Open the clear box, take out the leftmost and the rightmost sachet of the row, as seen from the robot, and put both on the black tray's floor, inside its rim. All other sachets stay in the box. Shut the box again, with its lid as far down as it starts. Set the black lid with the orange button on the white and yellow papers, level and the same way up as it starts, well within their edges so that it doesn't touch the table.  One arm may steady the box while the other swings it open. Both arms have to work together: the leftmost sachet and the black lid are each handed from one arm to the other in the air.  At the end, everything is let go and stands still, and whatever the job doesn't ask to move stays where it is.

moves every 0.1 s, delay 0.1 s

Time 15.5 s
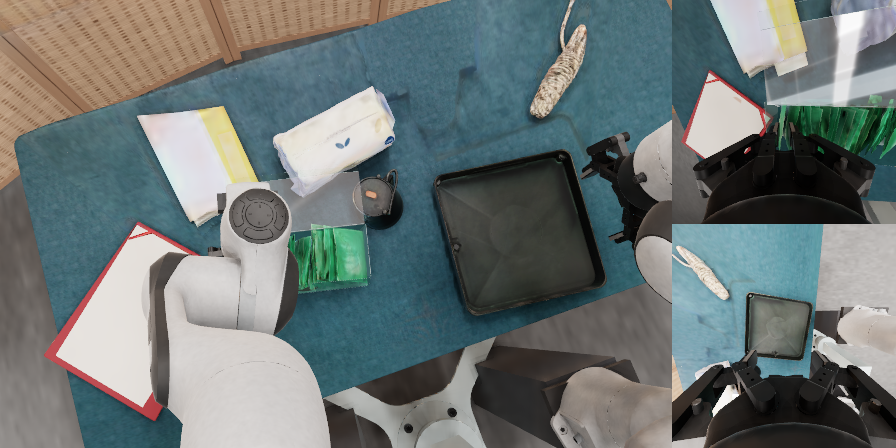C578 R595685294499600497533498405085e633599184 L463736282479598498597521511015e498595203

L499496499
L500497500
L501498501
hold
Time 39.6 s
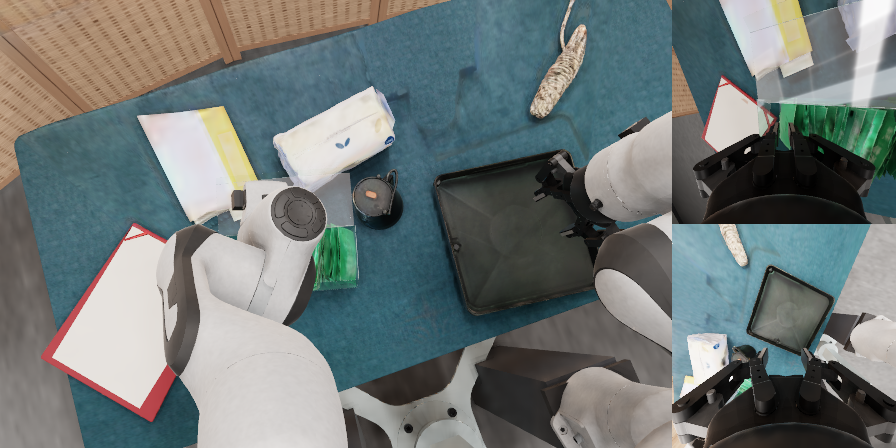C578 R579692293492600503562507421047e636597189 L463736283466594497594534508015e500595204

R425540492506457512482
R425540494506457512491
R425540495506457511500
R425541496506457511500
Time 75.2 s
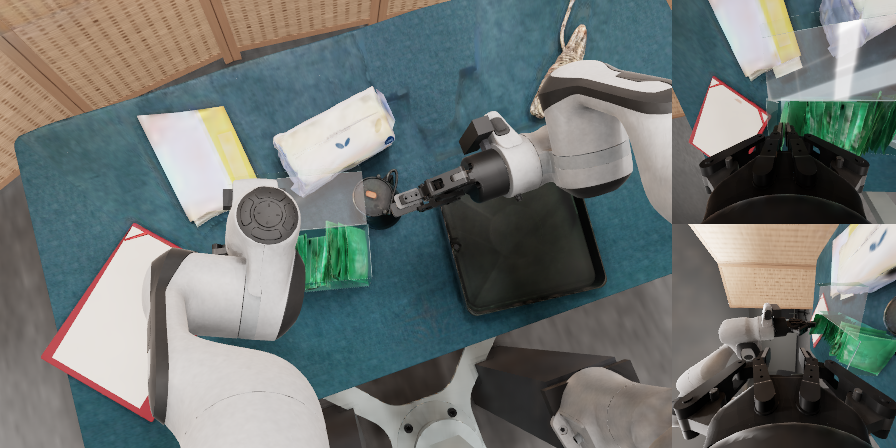C578 R527700299405500468500600500045e604602254 L466729282478598499597522507004e497593195

L513456496
L512456497
L512455502499498499496
L512453508500498496496
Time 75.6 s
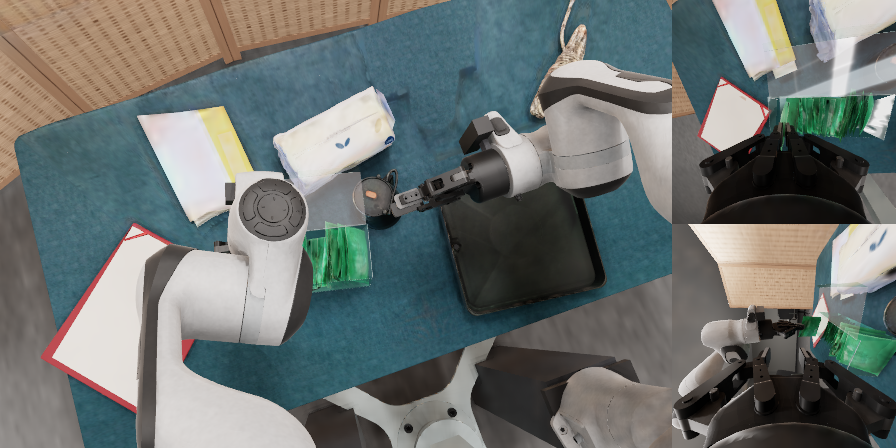C578 R527700299405500468500600500045e604602254 L469717281479598500598521507004e496591184

L514462510502497487496
L517472510503497479496
L517484507504497471496
L516492504505497467496
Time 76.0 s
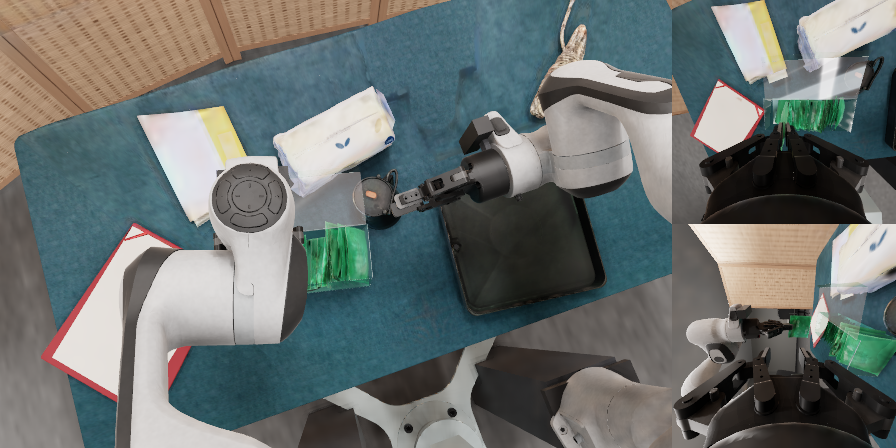C578 R527700299405500468500600500045e604602254 L474706284493600503599507511004e494591176

L516495504506498465496
L518495504506498464496
L519494506507498463496
L520493507507498463496
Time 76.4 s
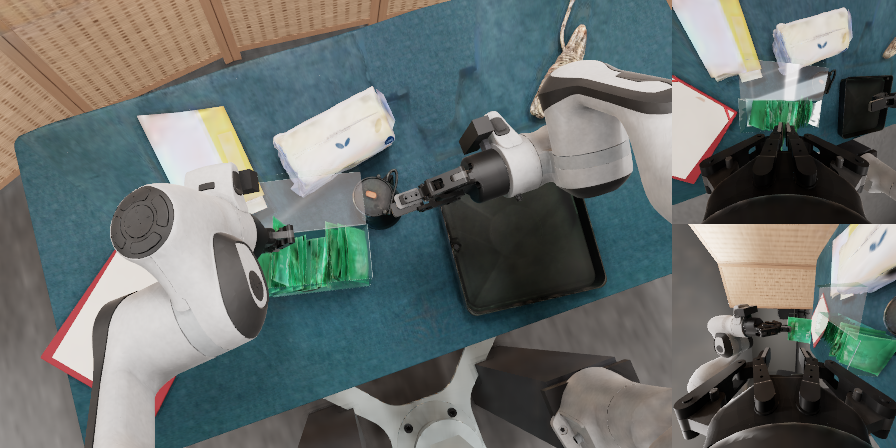C578 R527700299405500468500600500045e604602254 L479705284529595510594470514004e490592175

L518494509507498463496
L516495510507498464496
L514497512507498465496
L512498513507498466496
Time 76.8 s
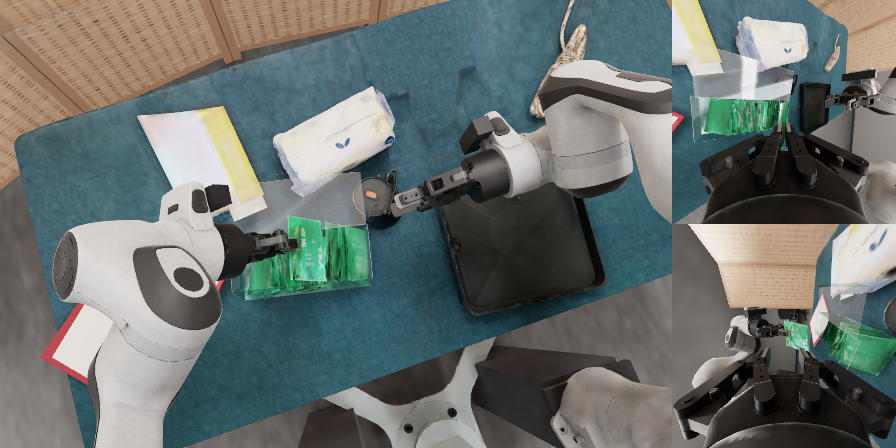C578 R527700299405500468500600500045e604602254 L485703284560578519577437513004e487593177

L510500514507499467496
L509502514507499468496
L507505514507499469496
L506509514506499469496
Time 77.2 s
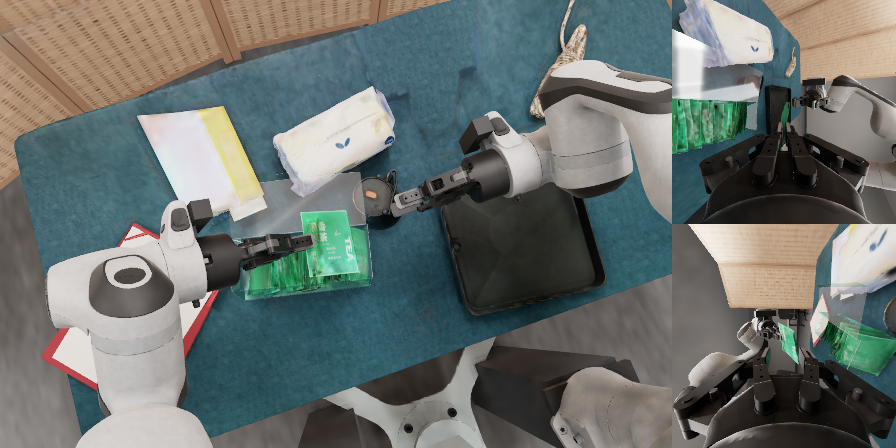C578 R527700299405500468500600500045e604602254 L493698284587541528540409508004e491594194

L506511513506499469496
L507513512506499468496
L504514510504500478496
L500514508502501487496
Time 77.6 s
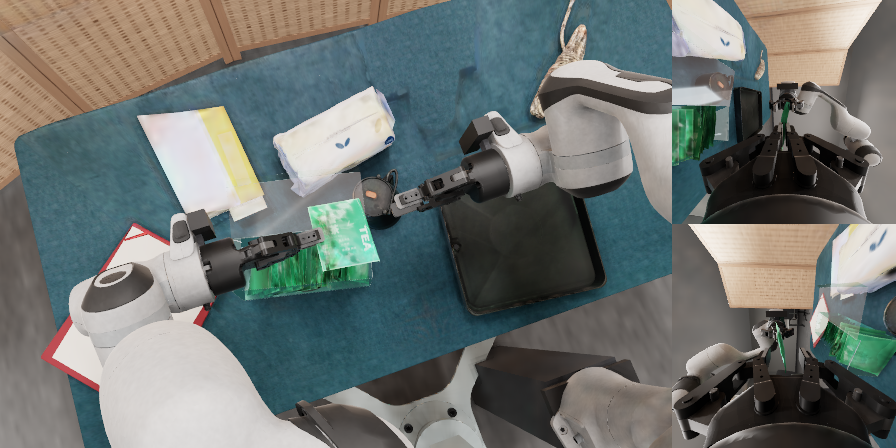C578 R527700299405500468500600500045e604602254 L496697286594507533507400501004e495601216

L497510507501502495496
L496504507
L496501506
L497501505
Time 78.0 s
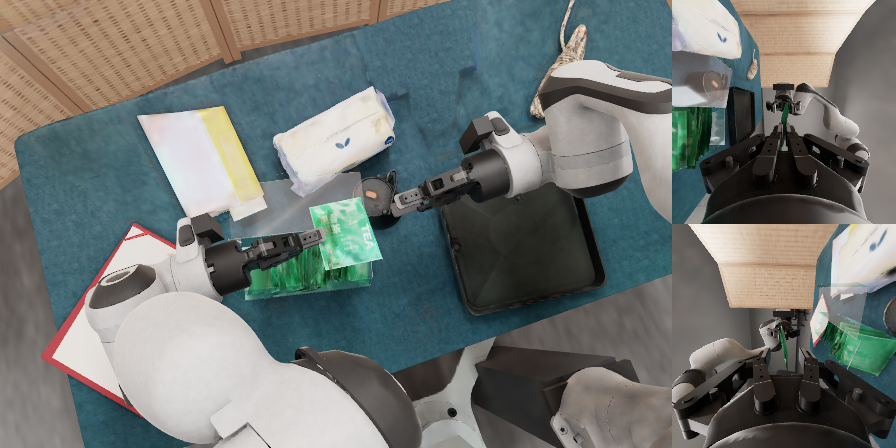C578 R527700299405500468500600500045e604602254 L497699287594500533500400500004e494607225

L498504504
L500505502
L500505501
L501503500
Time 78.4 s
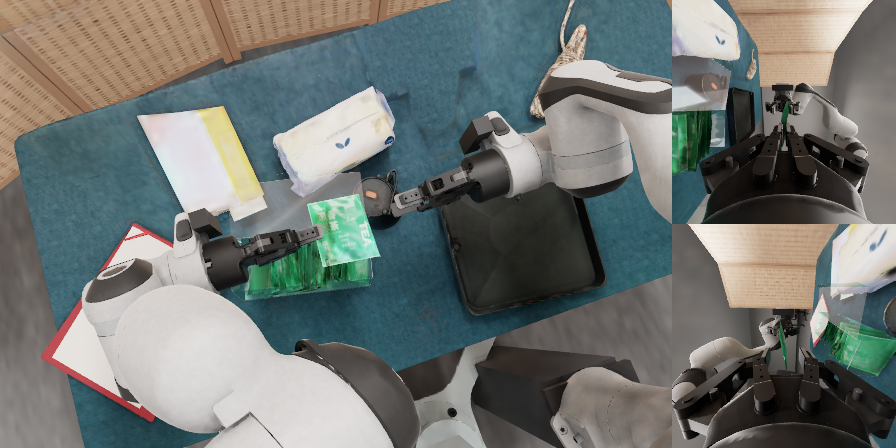C578 R527700299405500468500600500045e604602254 L496700288595500532500400500004e494608226

hold
hold
L500498500
L500498500
